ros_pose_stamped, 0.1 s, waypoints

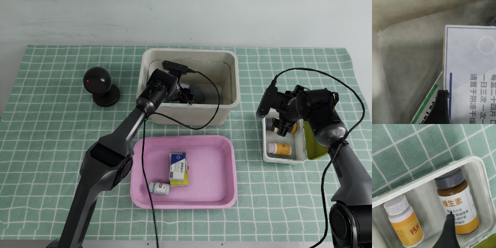R 405 -286 167, 40 -3 -92, 84 -38 38, 57. L 537 36 65, 40 -12 -91, -32 -95 -2, 56. Camera 5 -3 862, 46 0 -89, 0 -100 0
right_pose: {position: {x: 0.4053, y: -0.2861, z: 0.1667}, orientation: {x: 0.816, y: 0.541, z: 0.159, w: 0.127}}
right_gripper: {position: 0.0574}
left_pose: {position: {x: 0.5366, y: 0.0358, z: 0.0647}, orientation: {x: 0.963, y: -0.160, z: 0.214, w: 0.027}}
left_gripper: {position: 0.0561}

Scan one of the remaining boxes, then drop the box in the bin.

right_pose: {position: {x: 0.4056, y: -0.2860, z: 0.1664}, orientation: {x: 0.817, y: 0.540, z: 0.159, w: 0.126}}
right_gripper: {position: 0.0569}
left_pose: {position: {x: 0.5369, y: 0.0354, z: 0.0653}, orientation: {x: 0.964, y: -0.157, z: 0.214, w: 0.029}}
left_gripper: {position: 0.0543}
